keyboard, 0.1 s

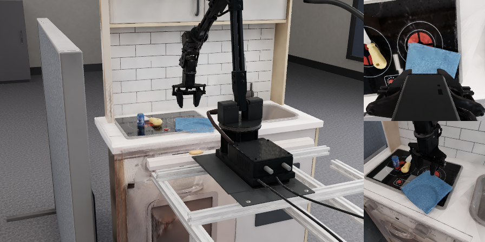R 20 320 1189, -4 99 11, 98 1 22, 35. Camera 454, 0 30 95, 100 0 0

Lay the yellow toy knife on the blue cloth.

> a19 s3 i1 q5
